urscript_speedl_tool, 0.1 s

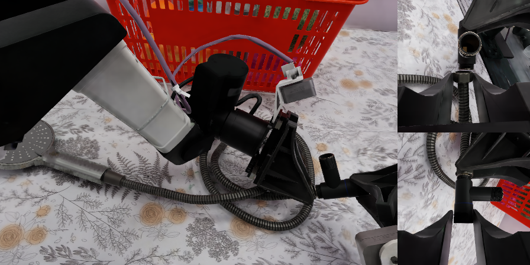R 222 345 179, -57 68 45, -34 -70 62, 26. L 165 383 202, 88 9 -47, -35 -56 -75, 27. Camera 455, 2 78 62, 100 -2 0

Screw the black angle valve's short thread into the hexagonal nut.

speedl(in_tool([0.003, 0.001, 0.002, 0.00, 0.00, 0.00]), a=5) # right
rq_move(255) # right
speedl(in_tool([-0.005, 0.002, -0.002, 0.00, 0.00, 0.00]), a=5) # left
rq_move(255) # left
